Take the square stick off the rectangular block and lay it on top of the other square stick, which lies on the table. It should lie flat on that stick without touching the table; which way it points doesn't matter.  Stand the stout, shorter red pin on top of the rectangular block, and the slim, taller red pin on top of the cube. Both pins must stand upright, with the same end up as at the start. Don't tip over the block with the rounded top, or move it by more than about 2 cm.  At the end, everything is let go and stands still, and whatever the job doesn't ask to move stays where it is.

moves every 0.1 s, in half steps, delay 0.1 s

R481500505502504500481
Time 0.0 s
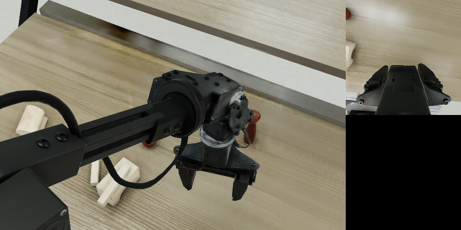C553 R512627315502600491404504527051

R463498514504508499482
R441502517506510501490
R427500526510510500500
R437496524508508499500
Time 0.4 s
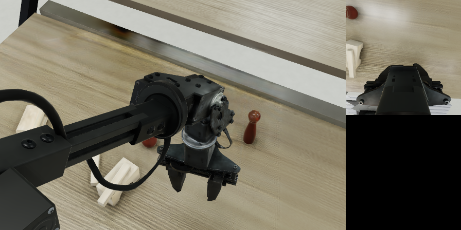C553 R504628316500600491406503533034

R440498522508506499500
R431504523508510499500
R427506522508510501500
R433506523508506501500
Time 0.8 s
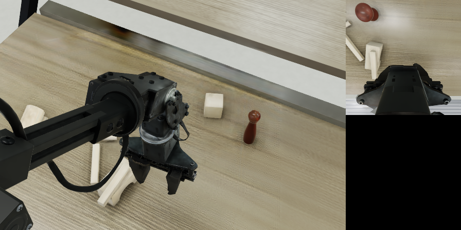C553 R492629319499600494409502541034

R446506519508506499500
R453508516508506499500
R470504511506502501500
R476504510504502501500
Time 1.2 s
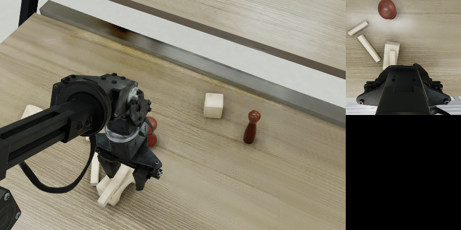C553 R483631321499600497410501544034

R480508509504504499500
R480510509506504499500
R483510507
R487506506
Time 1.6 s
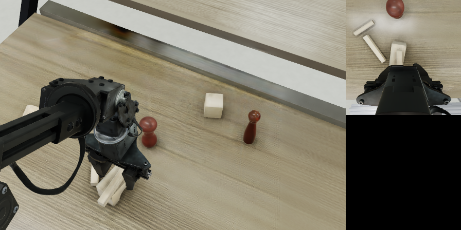C553 R480633322500600499411500546034

R491508507502504500500
R493510507
R495512505
R495514503
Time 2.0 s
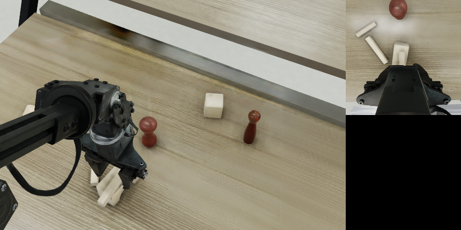C553 R479634323500600501411500546034

R495508503
R495504503
R495502503
R495502503
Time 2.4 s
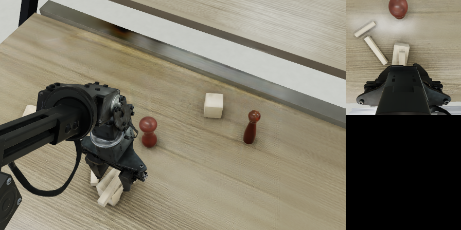C553 R479635323500600500411500546034

R495500503
R495500505
R497502504
hold
hold
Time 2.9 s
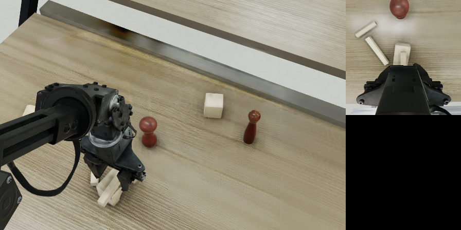C553 R478635323500600501412500547034

hold
R502504500
R502512498502502502500
R500514498
R503516496
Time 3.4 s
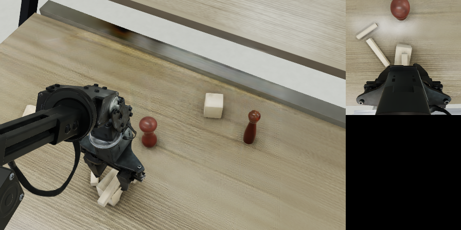C553 R478636324499600502412498548034

R501514496
R500514498
R500508498
R501504496
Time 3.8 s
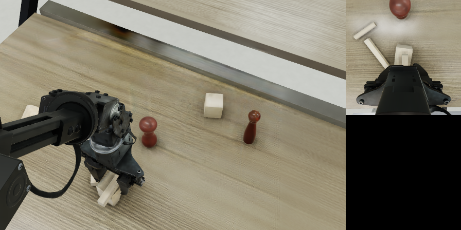C553 R478639324499600502412498548034

hold
hold
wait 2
R502500500500500500467
R502500500500500500467
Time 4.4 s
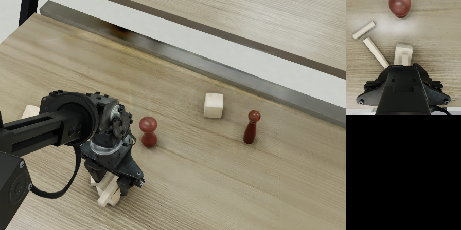C553 R478639324499600502412498548027

R500500500500500500481
R500500500500500500492
R500502500500500500492
R500500500500500500492
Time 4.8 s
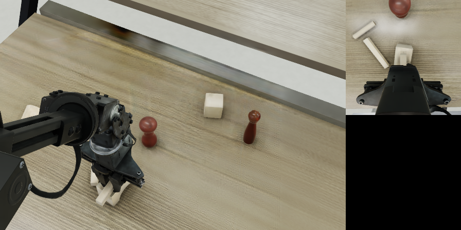C553 R478639324499600502412498548010

R500480502500496500492
R498462502500490500492
R489458518502476500492
R480458533504466499492
R472472546504464499492
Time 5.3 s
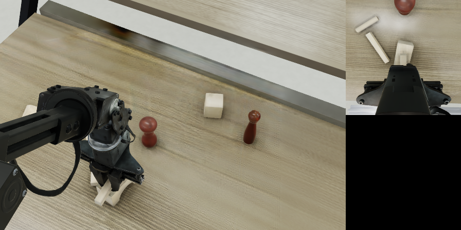C553 R477636324498600499408498540010

R466488549502462498492
R467508543500460500492
R472522534500464500492
R482520523500476500492
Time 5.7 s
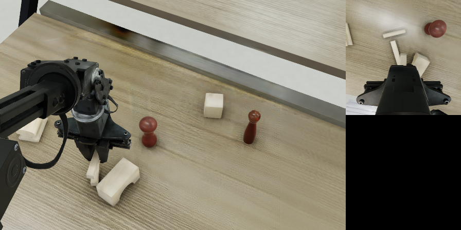C553 R472634332498600501401498516010

R489518518500480500492
R494518513502482500492
R494518511502484500492
R494516509500488500492
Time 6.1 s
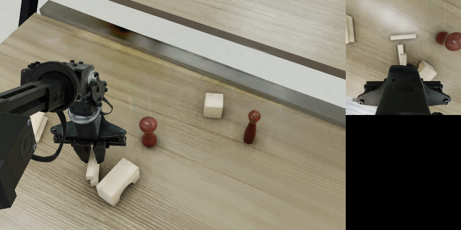C553 R470638334498600500400498503010

R495510507500492500492
R497510506502494498492
R499510508502494498492
R497514504500492500492
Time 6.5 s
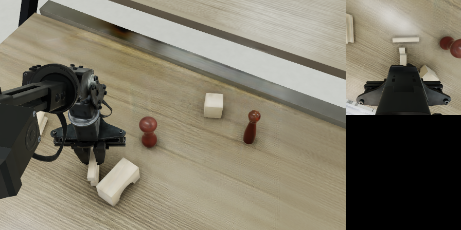C553 R470641335498600500400498499010

R498512502500494500492
R499504504
R499500504
hold
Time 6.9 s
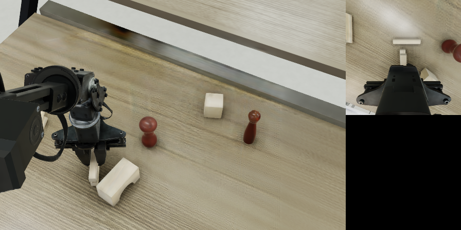C553 R470642336498600500400498496010

R497500504
hold
R502506502
R504510501500502500492
R504510499
R504510499
R502508500
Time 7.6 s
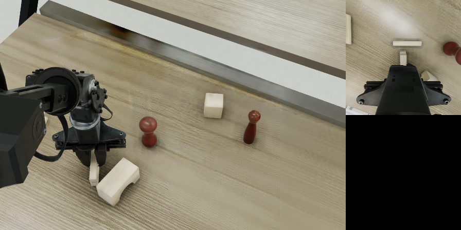C553 R470644336498600501400498495010

hold
R500500500
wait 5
R500498500500502500533
R500500498500502500533
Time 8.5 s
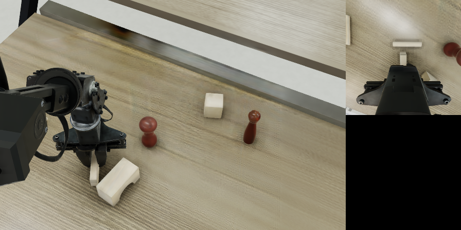C553 R470644336498600501400498495013

R502500500500500500525
R500500500500500500506
hold
hold
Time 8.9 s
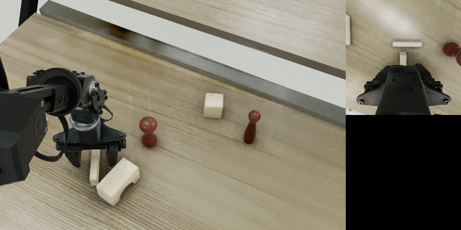C553 R470644336498600501400498495041

hold
R500478500
R500458500
R511430506
R520412513
R540424529507498497500
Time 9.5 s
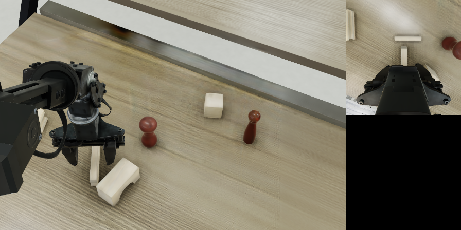C553 R470638335497600497400497496041

R558446532505498497500
R562462531
R558480528
R553496523
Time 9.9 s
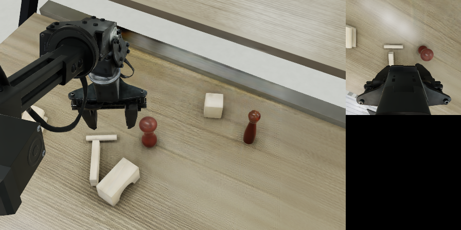C553 R479626342498600502400498495041

R546504518
R531502509
R523506506498500498500
R519512505
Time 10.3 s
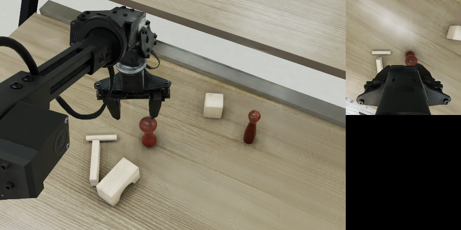C553 R486627346498600502400498496041

R517512507
R517510507
R513504506
R508508501
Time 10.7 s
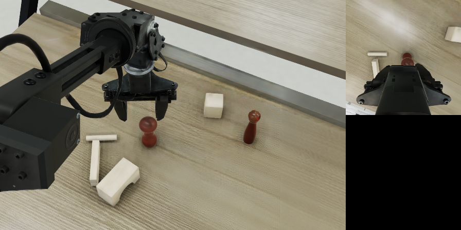C553 R488629347497600500400498496041

R506512501
R506514503
R504512501
R504506499
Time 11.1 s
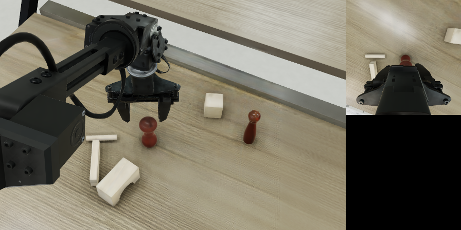C553 R489631347498600501400498496041

R504502499
hold
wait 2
R502508500500498498509
R502514498500498498509
